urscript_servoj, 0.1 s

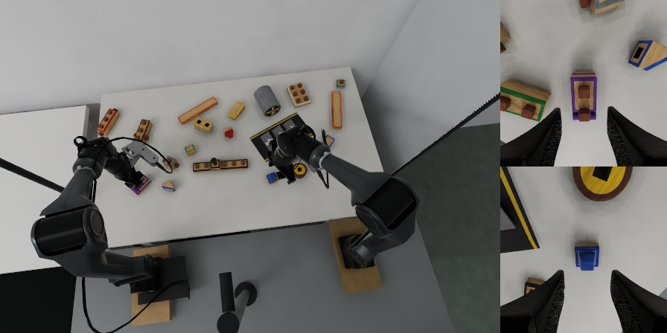R joints 32 99 -67 14 60 97, 263 -101 72, -5 21 -98, -96 -29 -1, 49. L joints 7 93 -56 -3 54 55, 281 355 77, 0 0 -100, -70 -72 0, 48. Camera -46 -5 908, 37 -2 -93, -9 -100 -2
servoj([0.5545, 1.7287, -1.1621, 0.2470, 1.0557, 1.6862]) # right
rq_move(122) # right
servoj([0.1154, 1.6232, -0.9738, -0.0501, 0.9495, 0.9649]) # left
rq_move(124) # left

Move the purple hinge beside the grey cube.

rq_move(121) # right
servoj([0.1115, 1.6441, -0.9575, -0.0509, 0.9162, 0.9637]) # left
